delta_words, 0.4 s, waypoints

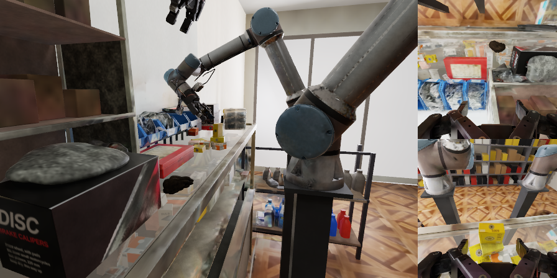R 2 132 1154, 63 70 -34, -43 -5 -90, 88. L -86 -166 689, -47 88 12, -27 -2 -96, 88. Camera 264, 0 19 98, 100 0 0

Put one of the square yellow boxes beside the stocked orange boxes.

R right 34 down 37 near 20 tipaway 0
